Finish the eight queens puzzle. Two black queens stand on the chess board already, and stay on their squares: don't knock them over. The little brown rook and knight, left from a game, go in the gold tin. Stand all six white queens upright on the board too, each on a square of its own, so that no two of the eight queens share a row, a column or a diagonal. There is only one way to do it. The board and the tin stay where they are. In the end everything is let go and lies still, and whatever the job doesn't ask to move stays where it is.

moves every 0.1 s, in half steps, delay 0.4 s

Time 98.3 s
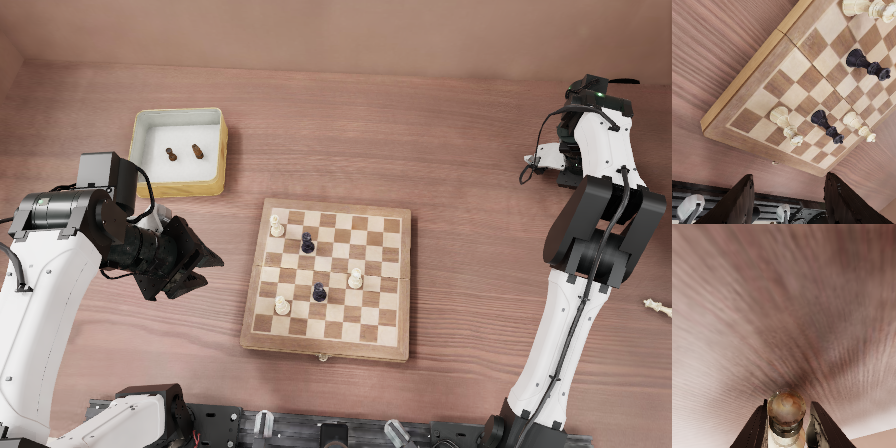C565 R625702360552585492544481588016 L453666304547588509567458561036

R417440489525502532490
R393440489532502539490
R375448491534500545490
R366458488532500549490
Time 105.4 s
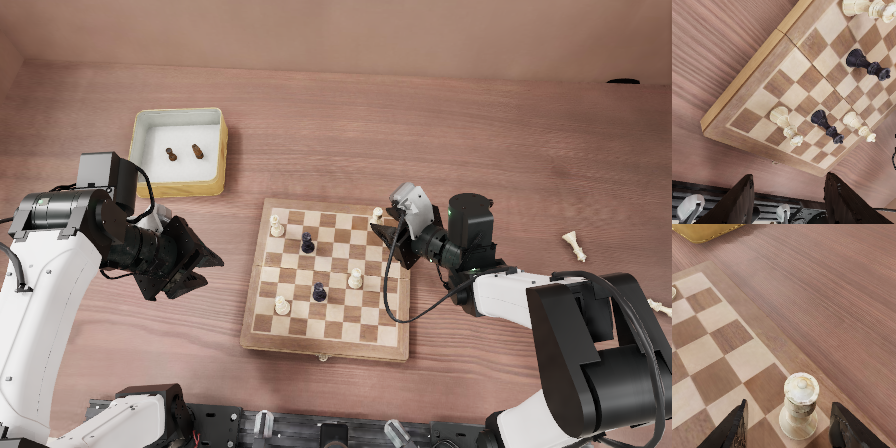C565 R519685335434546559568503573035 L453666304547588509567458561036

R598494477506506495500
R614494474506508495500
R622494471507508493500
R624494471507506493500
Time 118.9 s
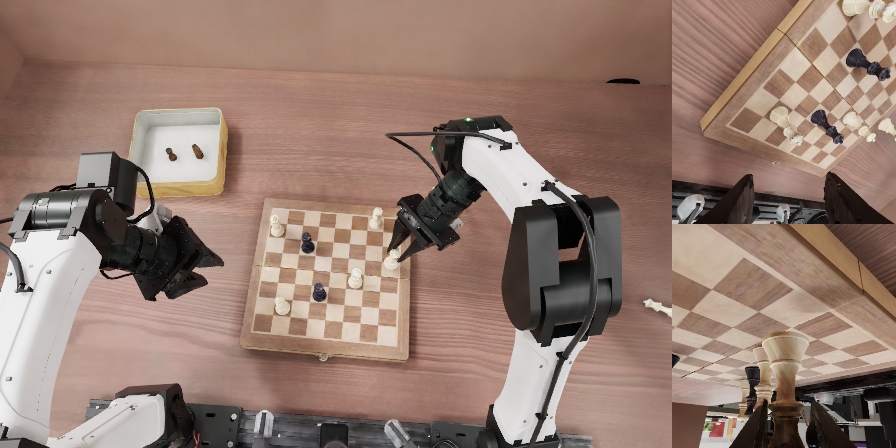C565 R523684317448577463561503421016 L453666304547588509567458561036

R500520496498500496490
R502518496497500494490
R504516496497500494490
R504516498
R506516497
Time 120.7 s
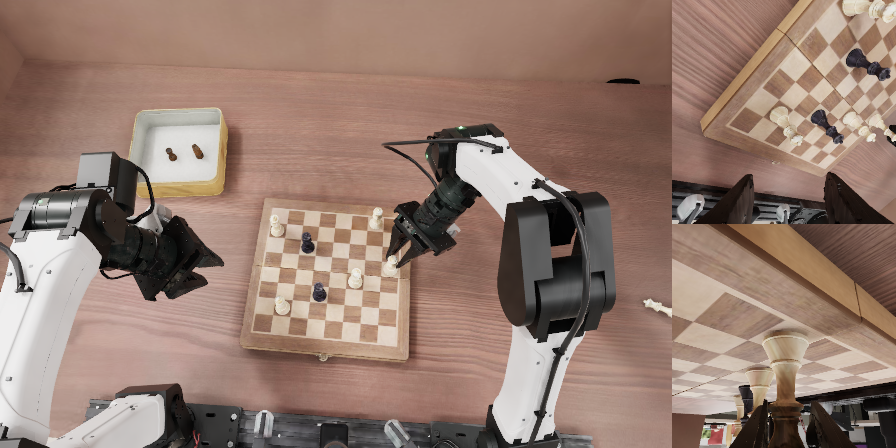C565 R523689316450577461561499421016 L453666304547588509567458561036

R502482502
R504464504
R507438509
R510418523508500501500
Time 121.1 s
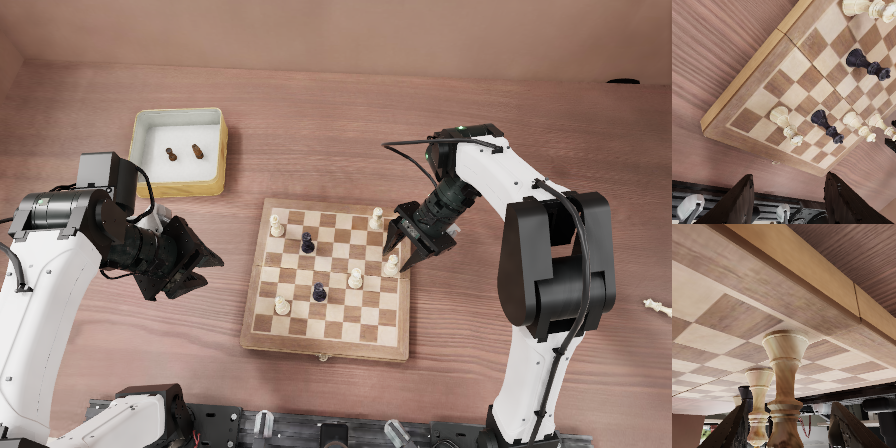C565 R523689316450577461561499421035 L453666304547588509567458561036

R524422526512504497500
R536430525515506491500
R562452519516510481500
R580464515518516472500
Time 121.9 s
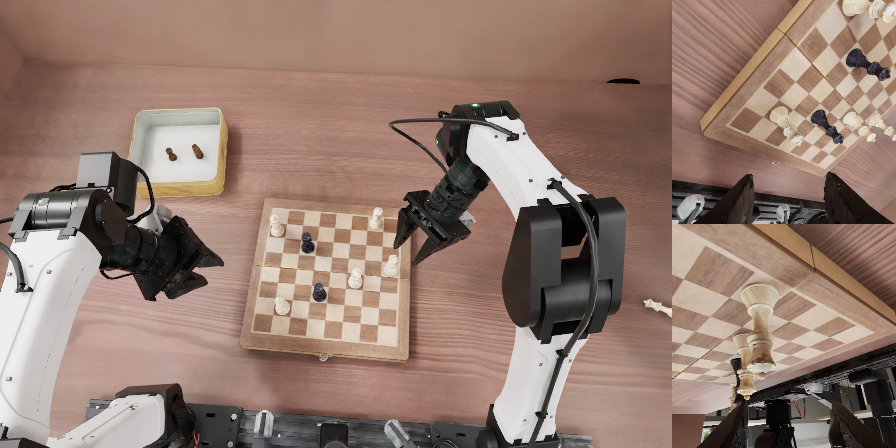C565 R530678316456580459558491419035 L453666304547588509567458561036

R663506486510538429500
R669506485512538427500
R671506483510538425500
R673504481509538423500
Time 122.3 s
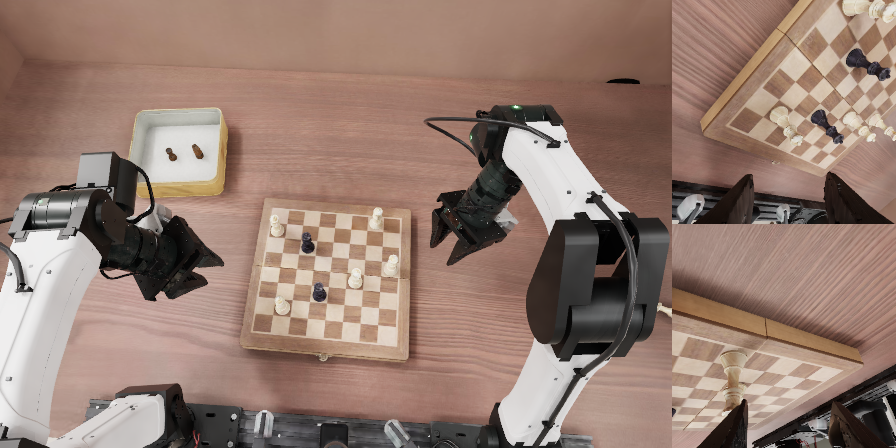C565 R548680316471590468543483411035 L453666304547588509567458561036

R675504481509540423500
R675500479507540421500
R676496475507540421500
R674494475507540421500
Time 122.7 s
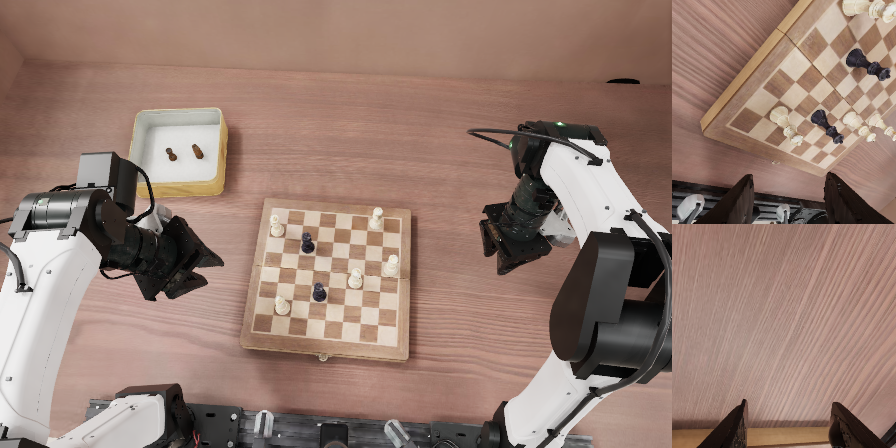C565 R571686313498597474518475405035 L453666304547588509567458561036

R668494471504538425500
R662496470502538428500
R642502468498534436500
R626500467495530442500
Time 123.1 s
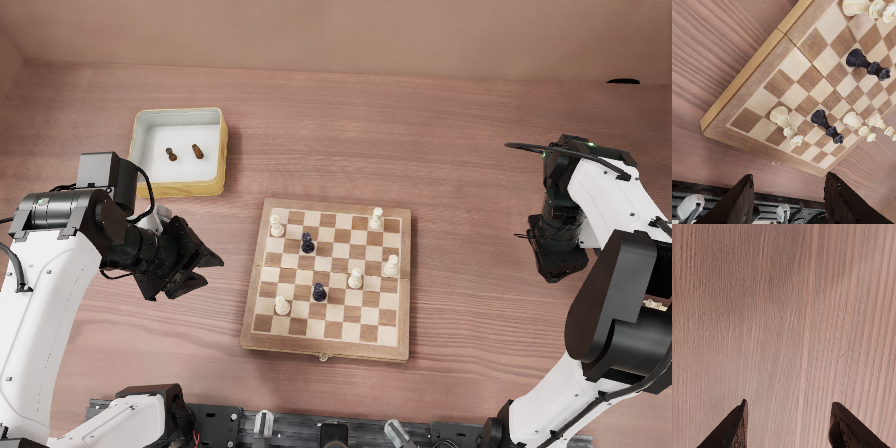C565 R596690312528593476490478403035 L453666304547588509567458561036

R604494471496524450500
R590490474496522458500
R572488476495518466500
R560488479497516470500
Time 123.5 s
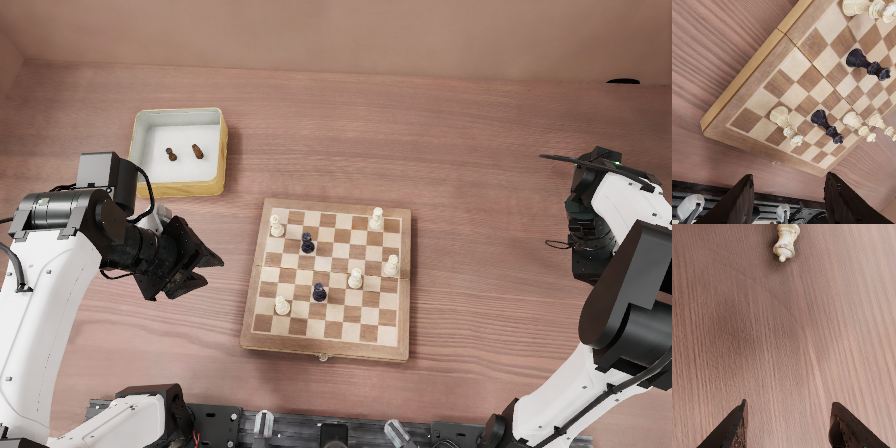C565 R618693310551581472468488406035 L453666304547588509567458561036

R551486488500512474500
R545484488500510478500
R533484487499508484500
R525486488497506488500
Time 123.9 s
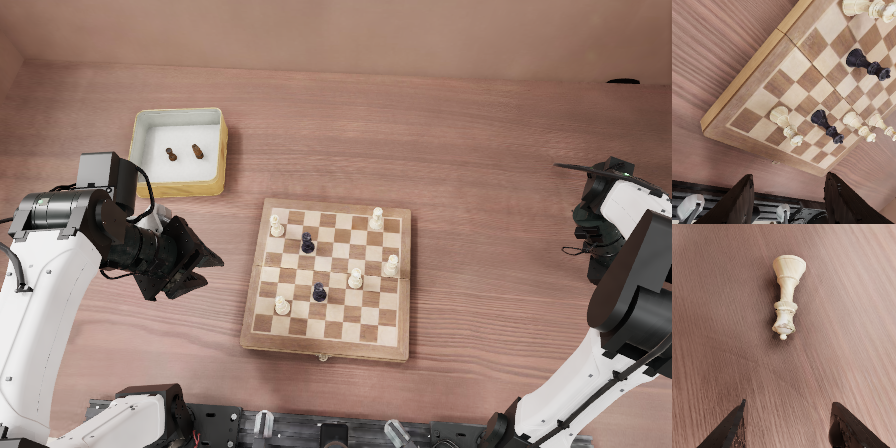C565 R628695308561572467459493409035 L453666304547588509567458561036

R521486490497506490500
R519486492499506492500
R519486492499504492500
R520484494501504492500
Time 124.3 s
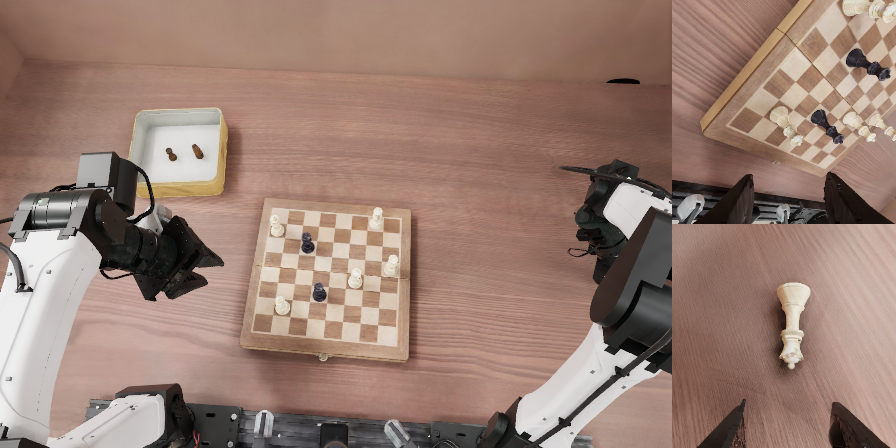C565 R631694308564569466456496410035 L453666304547588509567458561036

R516486497499504494500
R510488501
R508490505
R504494504
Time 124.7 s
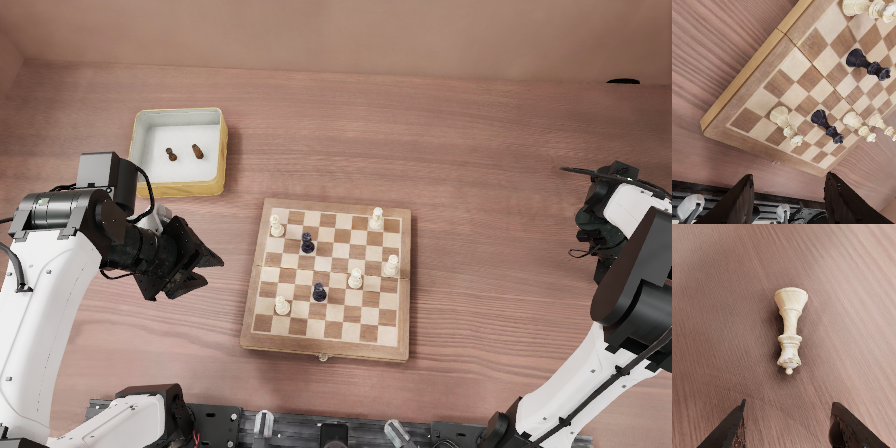C565 R632694307565567464455496411035 L453666304547588509567458561036

hold
hold
hold
hold
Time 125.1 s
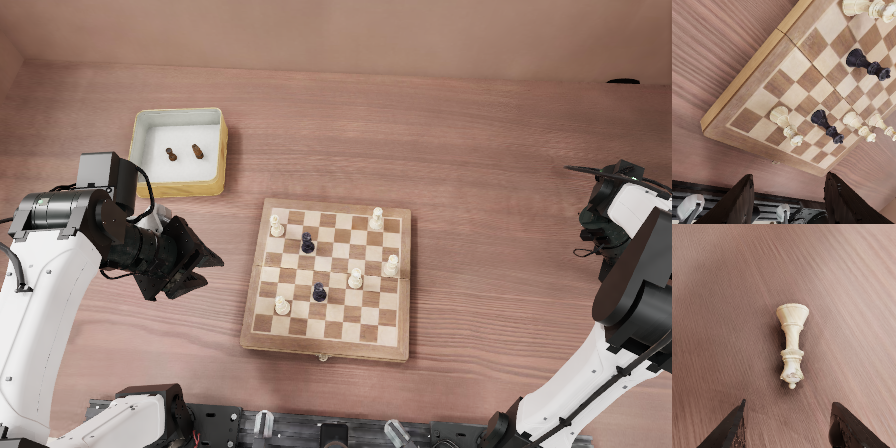C565 R634693307566566464454497411035 L453666304547588509567458561036

hold
R513516489
R524528480
R525538470
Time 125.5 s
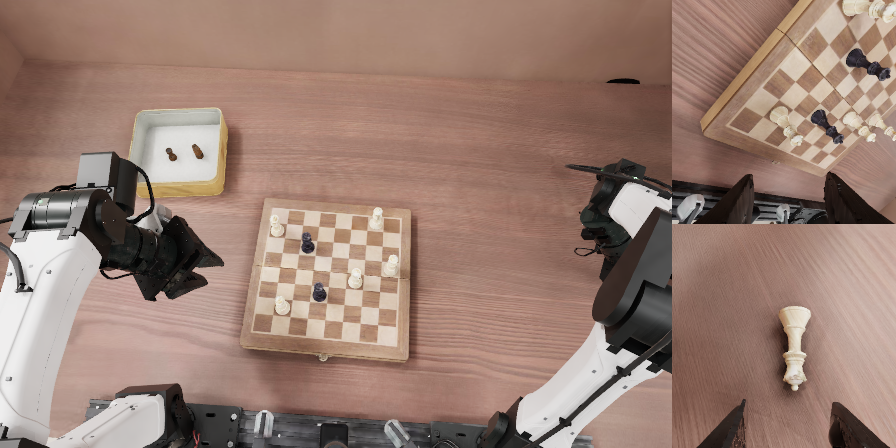C565 R634693307566566464454498411035 L453666304547588509567458561036

R515544463489496507500
R507542469489494507500
R504534474489494507500
R496526478491494507500
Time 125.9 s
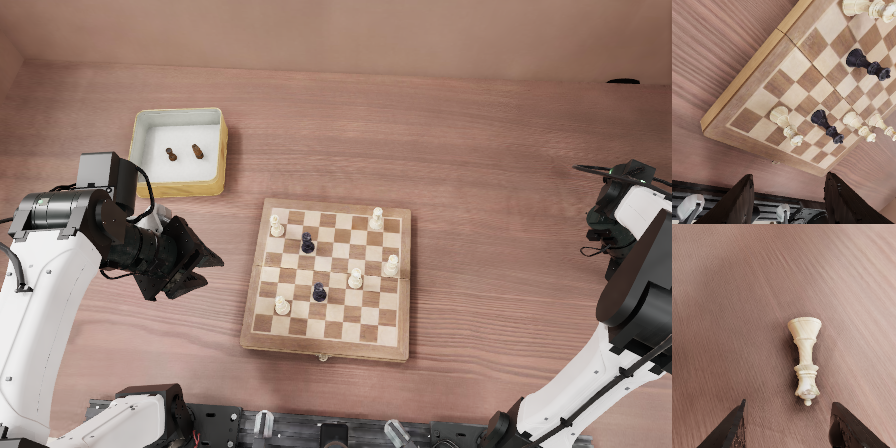C565 R638694306567566465452503413035 L453666304547588509567458561036

R496524482491494507500
R498524482491494507500
R500526482493496507500
R500530480491496507500
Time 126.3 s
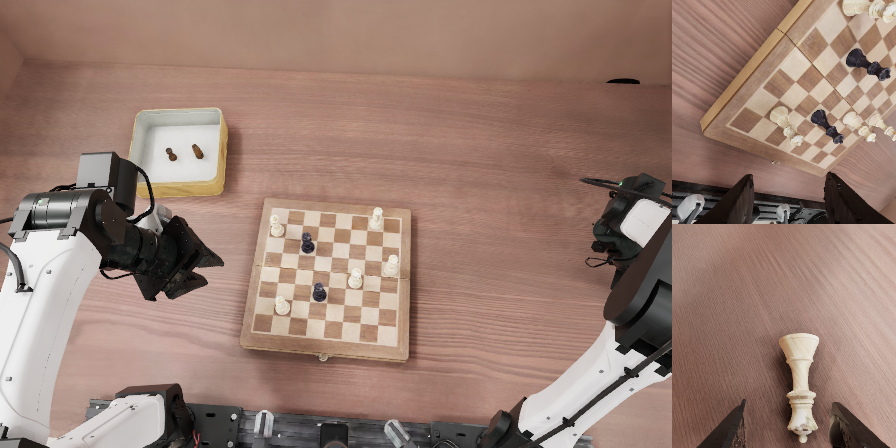C565 R641698303567565465452502412035 L453666304547588509567458561036

R500530480493496507500
R494526482493494507500
R491520485493494507500
R489518487493494507500
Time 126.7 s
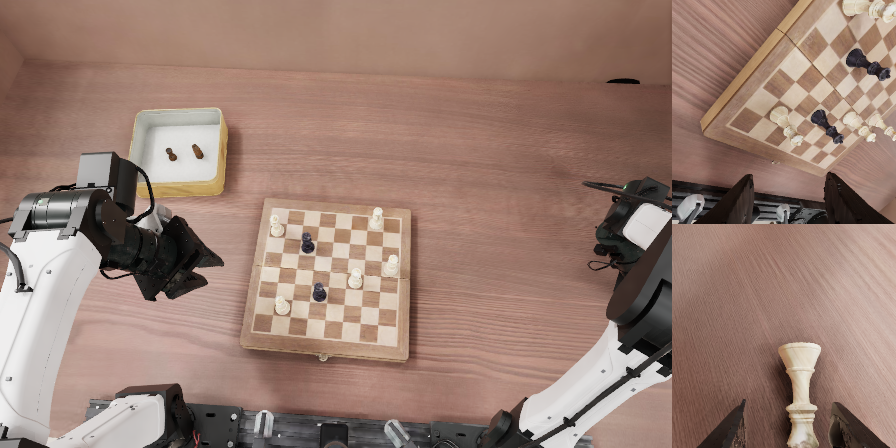C565 R643699303567565465452502412035 L453666304547588509567458561036

R489516489493496507500
R489516489493496507500
R489514489495496506500
R489514491495496506500
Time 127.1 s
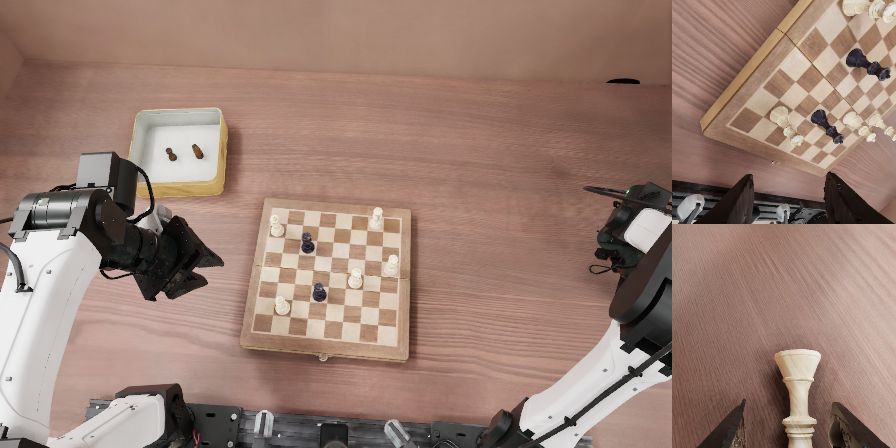C565 R644700302567565465452501412035 L453666304547588509567458561036

R494508497
R498504502
hold
hold
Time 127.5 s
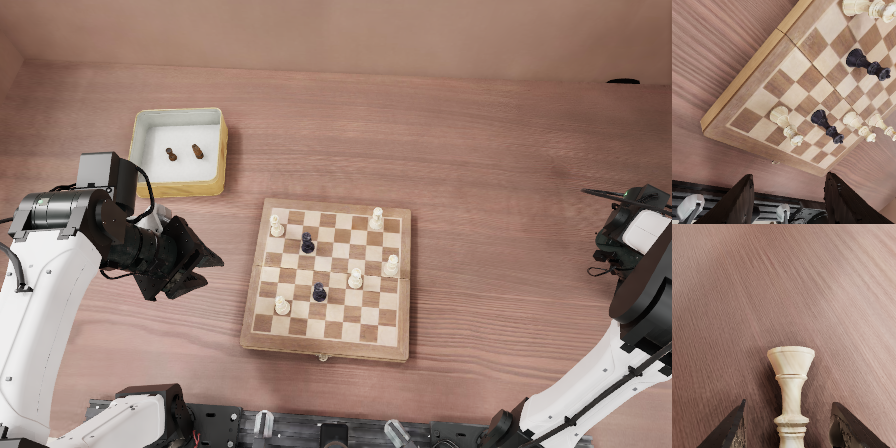C565 R642702300566565463453498412035 L453666304547588509567458561036

R498500500500500500473
R498498500500502500473
R500498500500502500489
R500498500502502500493
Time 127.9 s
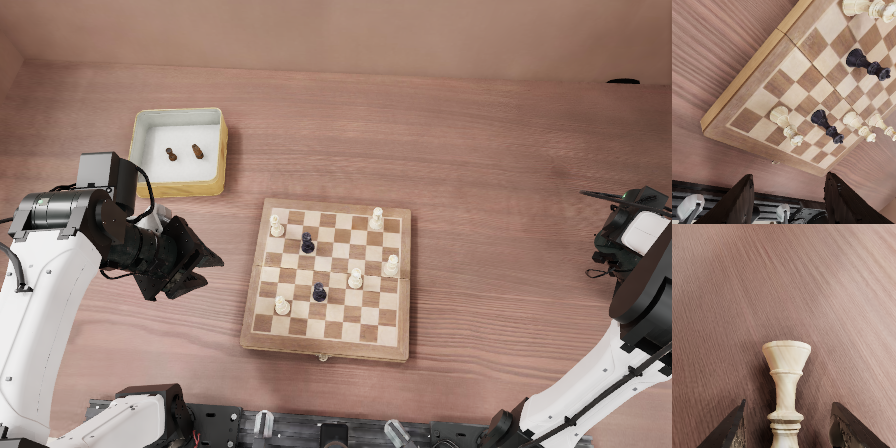C565 R642702301566566464454497411035 L453666304547588509567458561036

R500498502502500498493
R500498500500502500493
R498480500
R498462502
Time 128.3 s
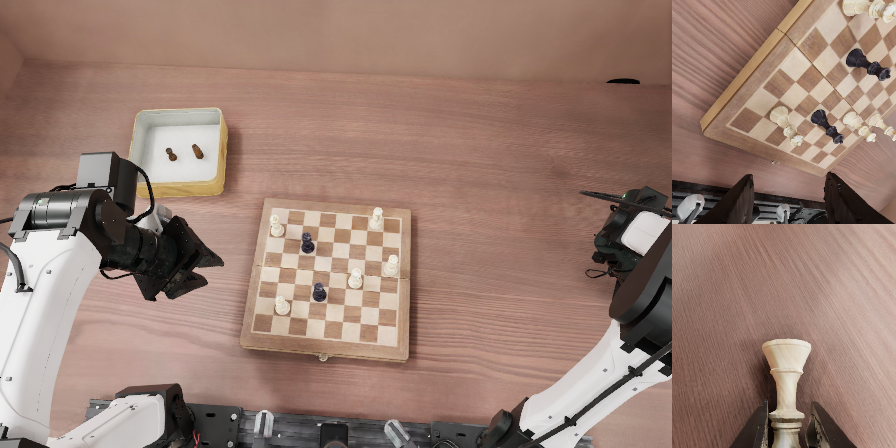C565 R642702301566566464454497411016 L453666304547588509567458561036

R479444508506498505490
R461428515513494509490
R431426520521492516490
R404438522522488524490
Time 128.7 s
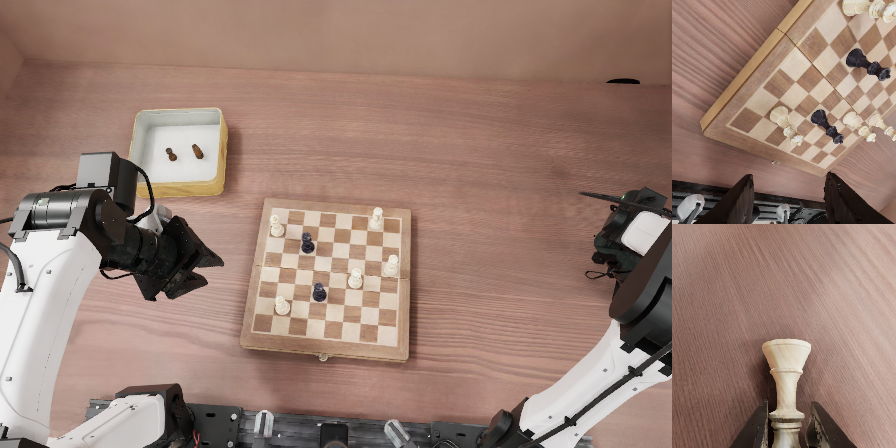C565 R641702298564566461454492411016 L453666304547588509567458561036

R379462517519486534490
R368478509518486541490
R364482510520486542490
R360480508520486544490
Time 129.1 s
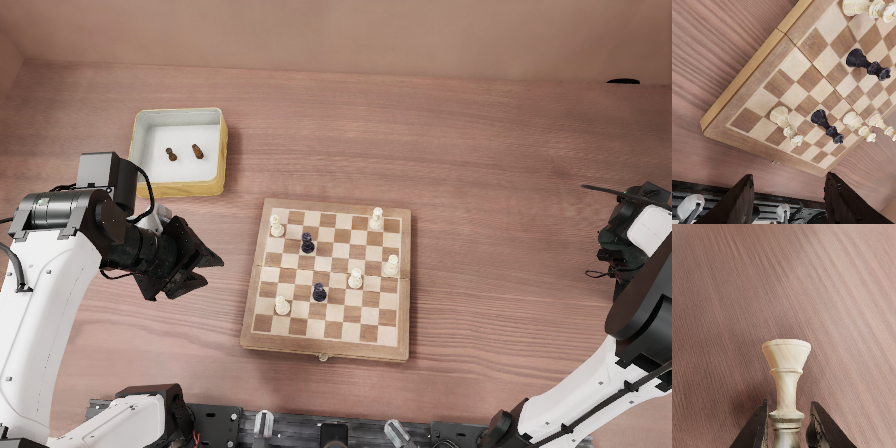C565 R631694297557573463458487410016 L453666304547588509567458561036

R356480509520486546490
R352482507520486548490
R348484505518486551490
R344484504517486553490
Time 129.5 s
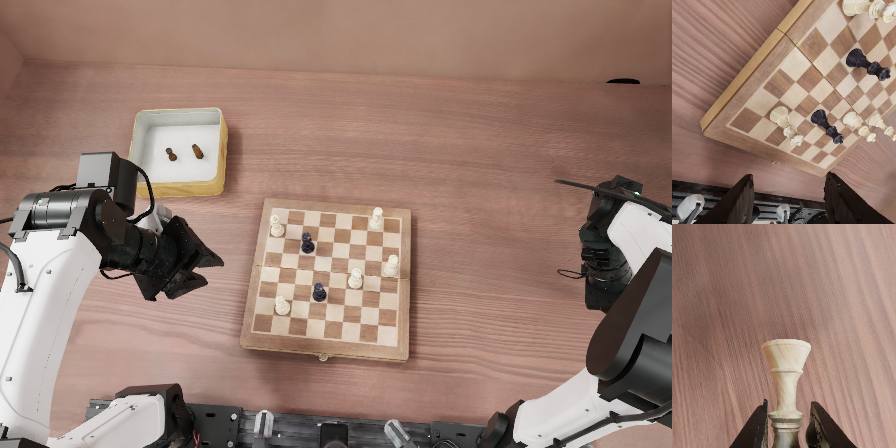C565 R610691296541586469470481406016 L453666304547588509567458561036

R338482502515486555490
R335482498515488557490
R333480497515488557490
R331480493513488559490
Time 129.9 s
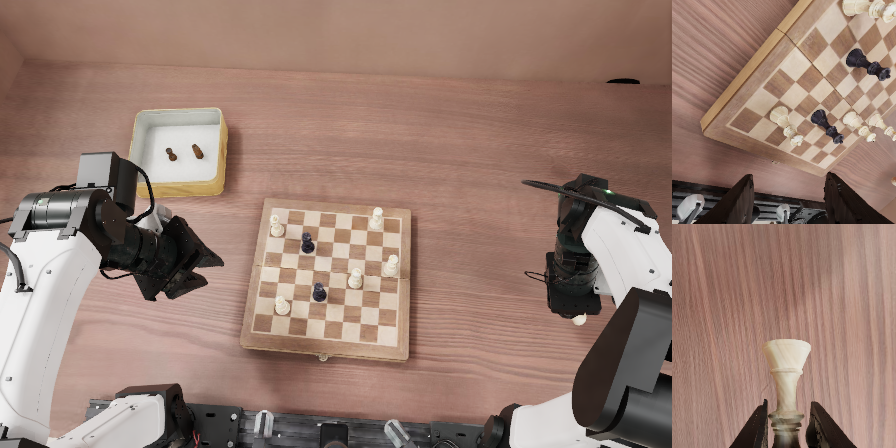C565 R588688295521595476484479403016 L453666304547588509567458562036

R329478491511488559490
R328476487507488562490
R332474487507488560490
R338472488507490560490
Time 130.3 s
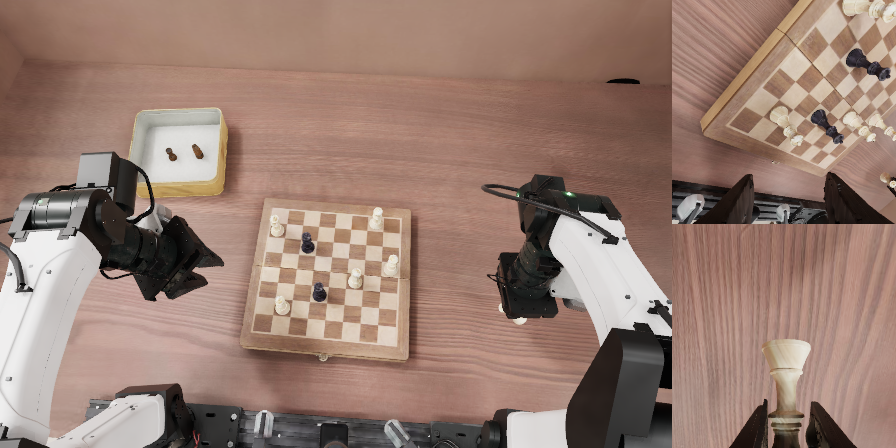C565 R564686294497598482500482402016 L453666304547588509567458562036

R346470487507490556490
R354470483503492554490
R358468480503490552490
R360468478501490552490
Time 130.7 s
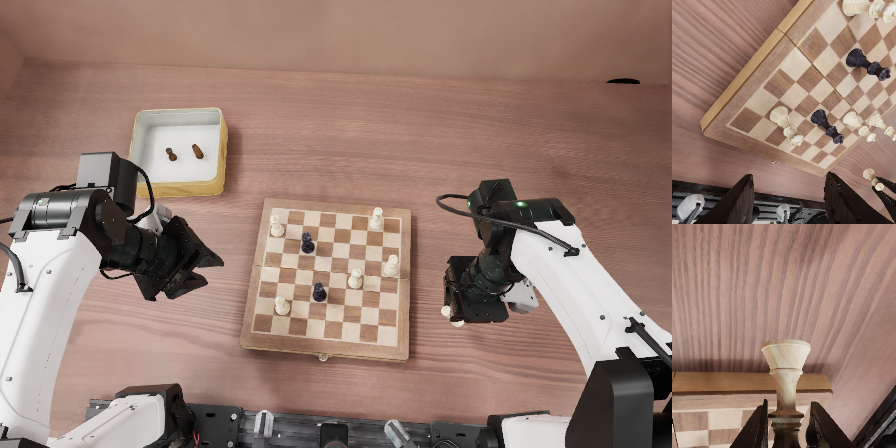C565 R539685293473595483514486402016 L453666304547588509567458562036

R369470475498490550490
R381474472494490545490
R407488472491492537490
R425502474488494529490
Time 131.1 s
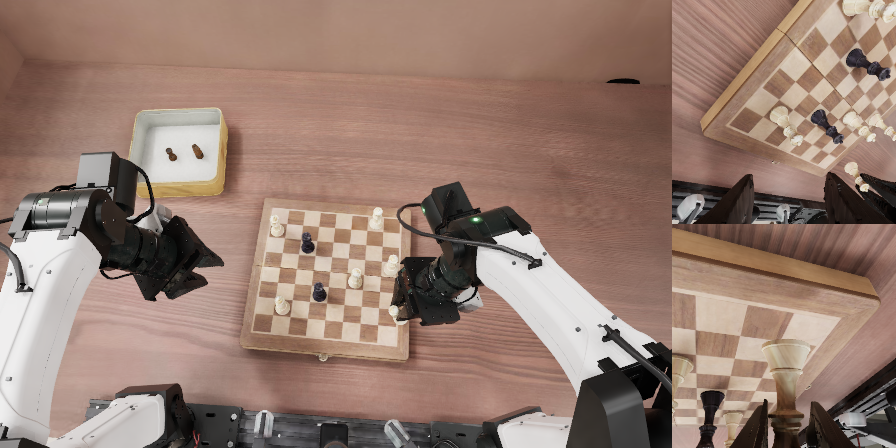C565 R518683293453587485524496403016 L453666304547588509567458562036

R452514474488496519490
R466516477489496515490
R478514482493498511490
R482512483495498508490
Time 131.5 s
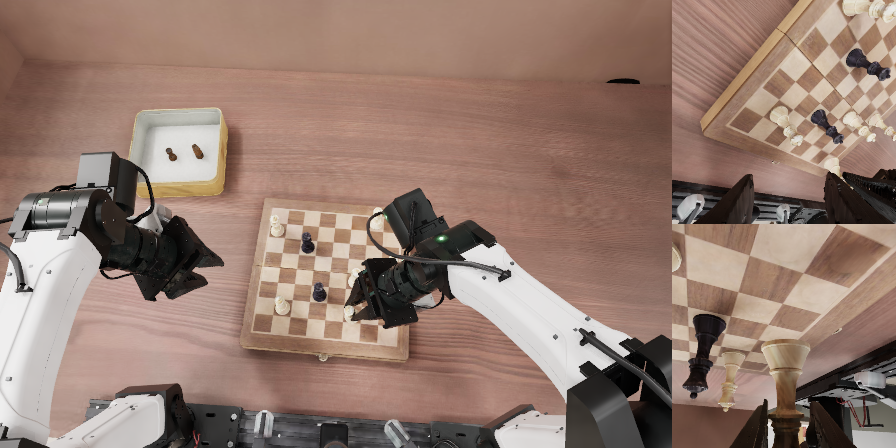C565 R503682292438577484529503404016 L453666304547588509567458562036

R484504483495496506490
R487498485495496506490
R487492487497496506490
R487490487497496506490
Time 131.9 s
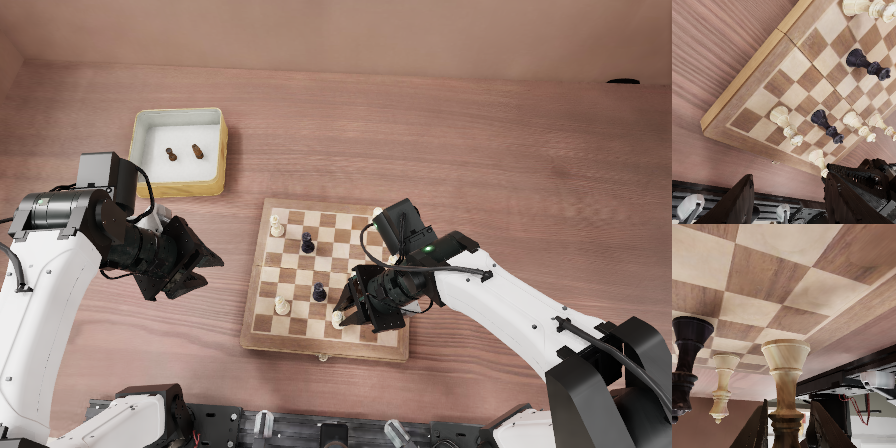C565 R500686291435574483529503404016 L453666304547588509567458562036

R487490487497496506490
R487490489497496508490
R489492491499498506490
R494494495
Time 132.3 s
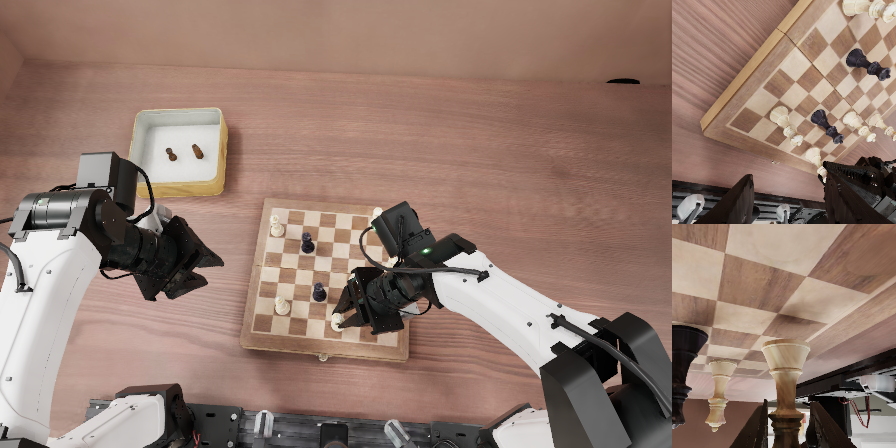C565 R500687290436574482529502404016 L453666304547588509567458562036

R498496496
hold
hold
hold
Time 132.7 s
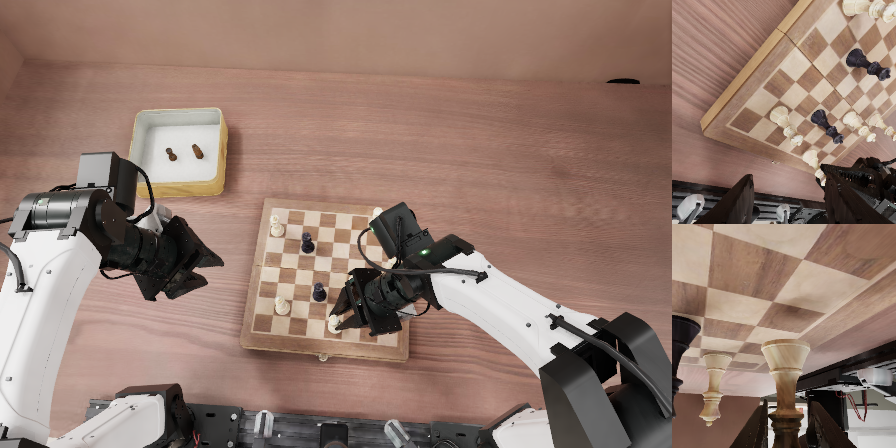C565 R498686289434572480530501405016 L453666304547588509567458562036

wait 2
R500504502
R500510502500500502490
R500516502
R500520502
R502520502494500499490
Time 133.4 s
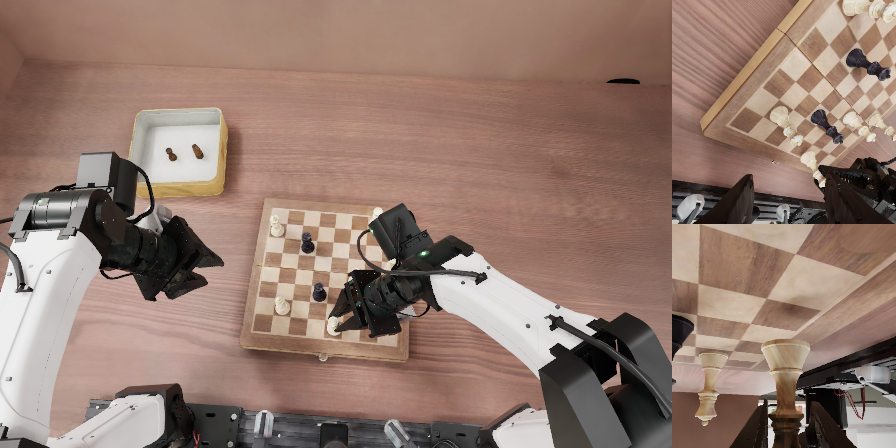C565 R498686289433572480530501405016 L453666304547588509567458562036

R504524498492500497490
R504524500494500499490
R504518500
R504516500
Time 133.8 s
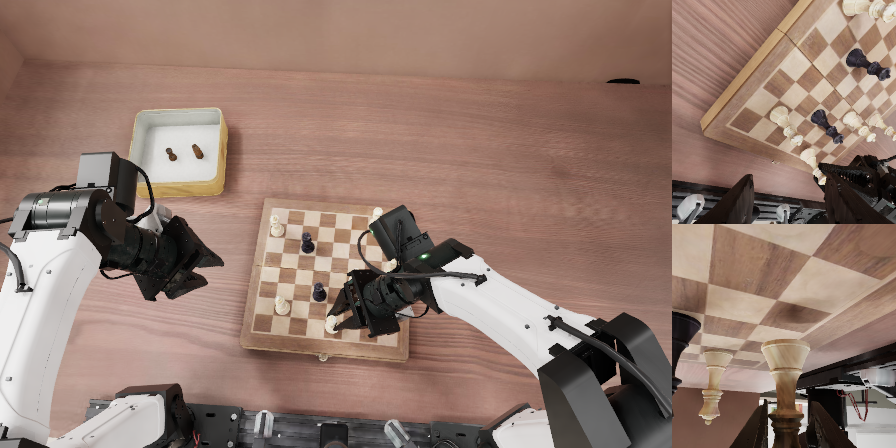C565 R498687289432571481530503405016 L453666304547588509567458562036

R504514502
R504512502
R504514502
R504512502
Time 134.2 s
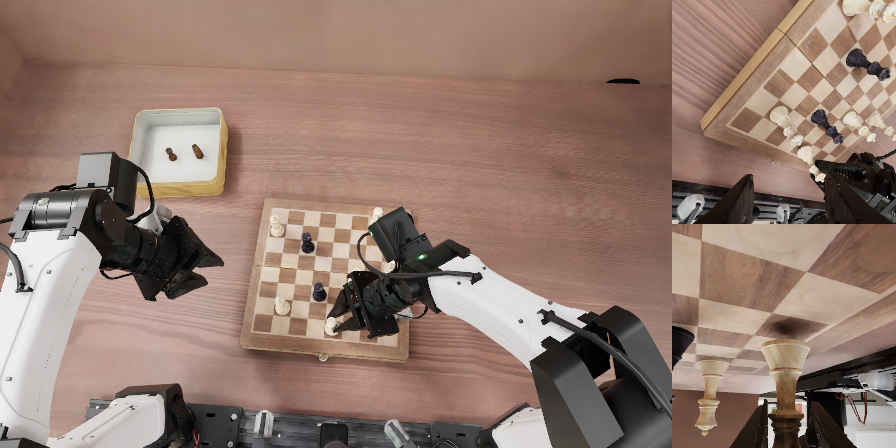C565 R498689289432571480531502405016 L453666304547588509567458562036

R504510502
R502504502
hold
hold
R502500502500500500521
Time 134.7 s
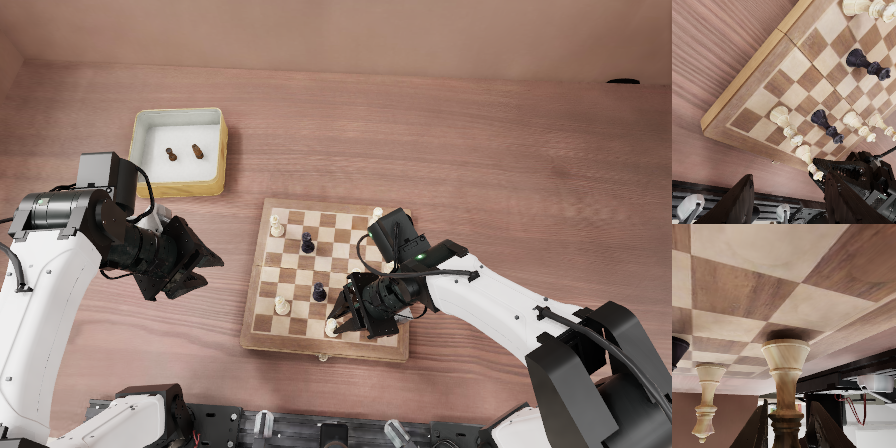C565 R498690289433571478531500405016 L453666304547588509567458562036

R502500502500500500521
R500500502500500500513
hold
R504482502
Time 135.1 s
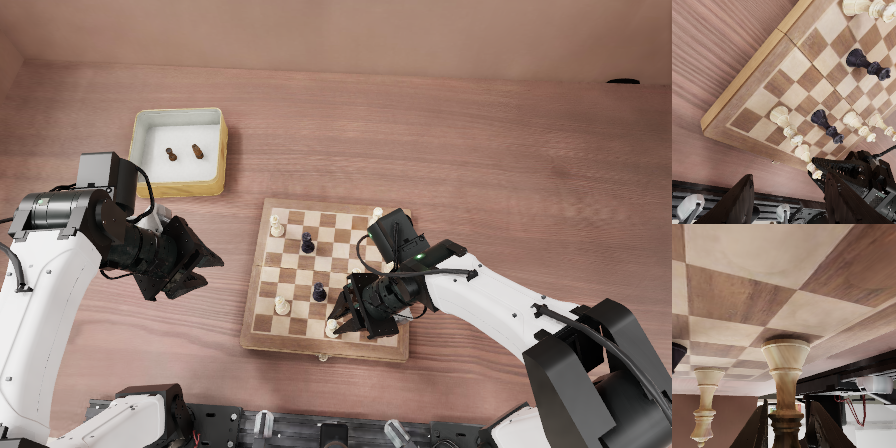C565 R498690289433571478531500405022 L453666304547588509567458562036

R508464503
R513440513504502502500
R510418525512504505500
R527420538517512507500
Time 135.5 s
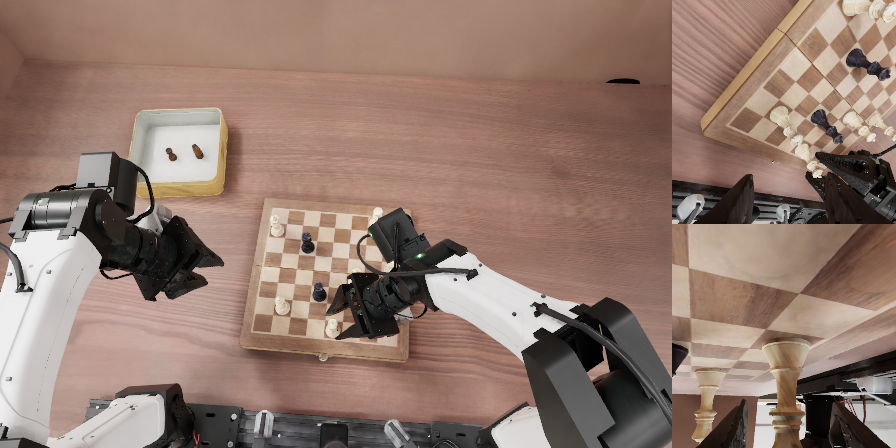C565 R498691288433571477531499405036 L453666304547588509567458562036

R544436542515520507500
R560448543512528505500
R566452542510532503500
R578450541510536503500
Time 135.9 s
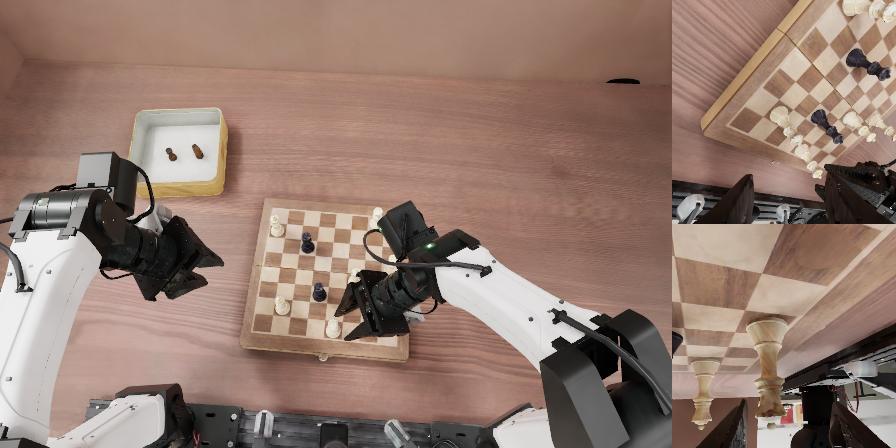C565 R503683289434572478527495404036 L453666304547588509567458562036

R586452541508538501500
R590452542508540501500
R590448546510540501500
R582446547512536501500
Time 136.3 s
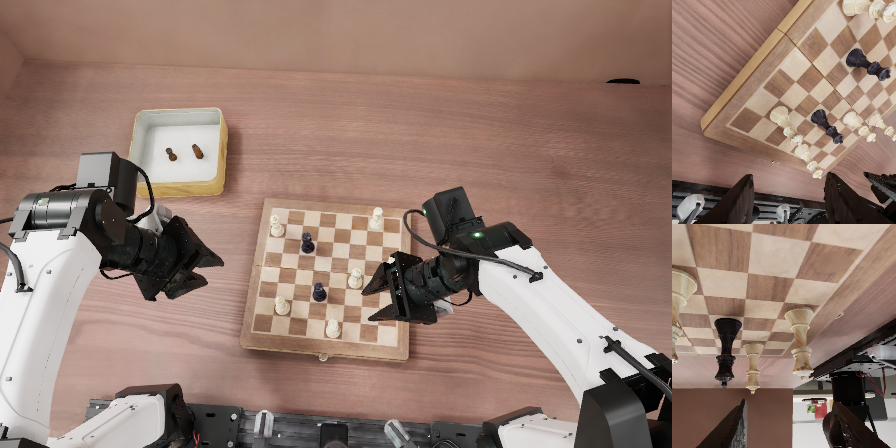C565 R515677295430571492507497400036 L453666304547588509567458562036

R576446546514532499500
R561454537514526499500
R551458532512522499500
R538462525510516499500
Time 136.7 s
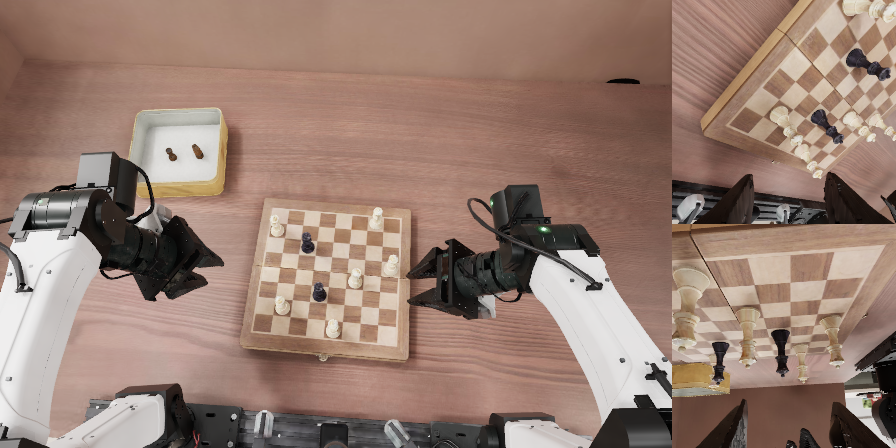C565 R532672301431572509482495402036 L453666304547588509567458562036

R532464521510512497500
R524470518510510497500
R519474516510508497500
R513476513508506497500
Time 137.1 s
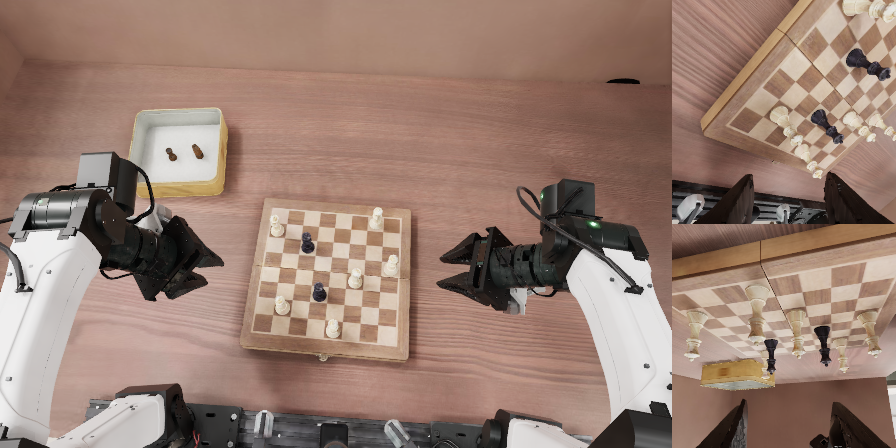C565 R541668306433571520467496406036 L453666304547588509567458562036

R507476511508502497500
R505478510508502497500
R503480508508502497500
R503480508508502497500
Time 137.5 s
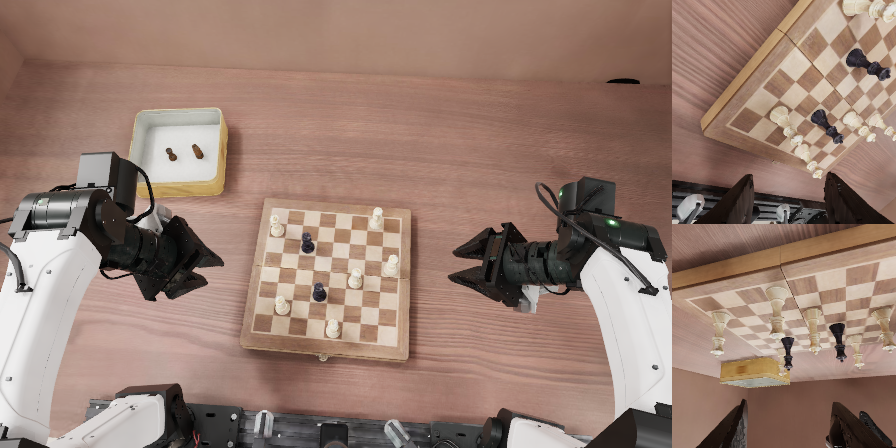C565 R544667307434571524463497407036 L453666304547588509567458562036

R503482506506500497500
R503482506
R502490504
R502496502
hold
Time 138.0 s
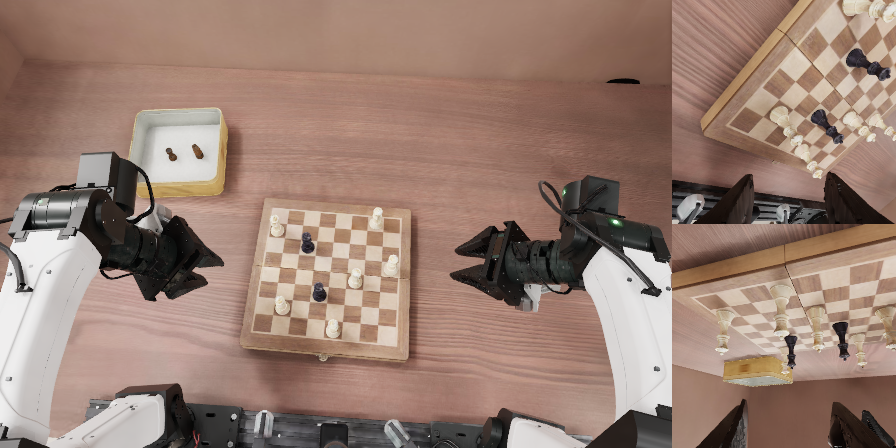C565 R545666308434571525463499407036 L453666304547588509567458562036

hold
hold
hold
hold
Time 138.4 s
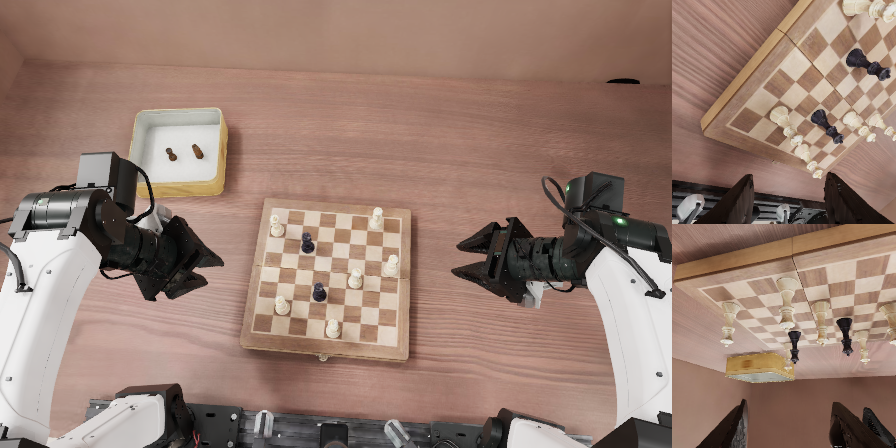C565 R545664308435571526463500407036 L453666304547588509567458562036

hold
hold
hold
hold
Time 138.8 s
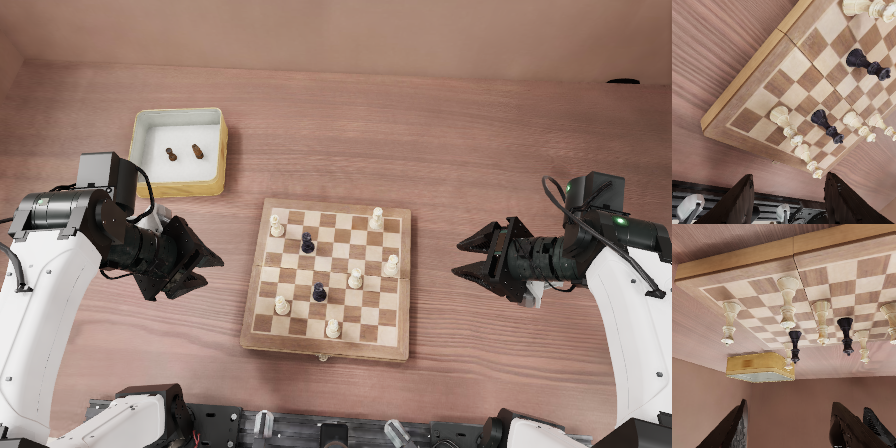C565 R545664308435571526463501407036 L453666304547588509567458562036

hold
hold
hold
hold
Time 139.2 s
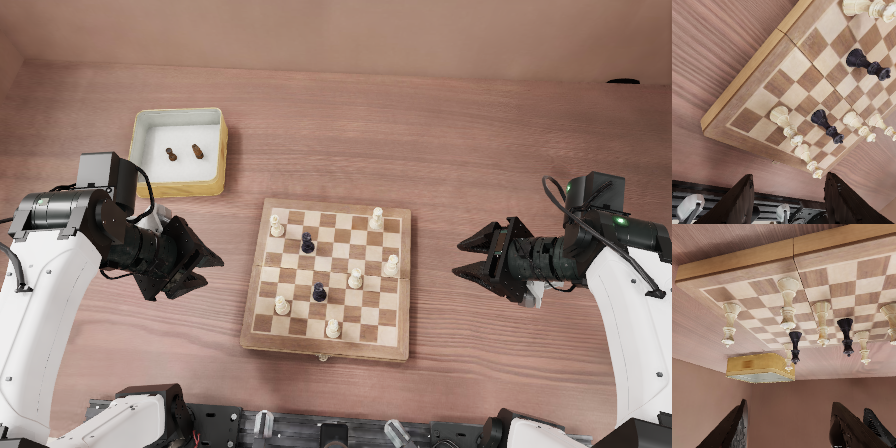C565 R545664308435571526463501407036 L453666304547588509567458562036

done
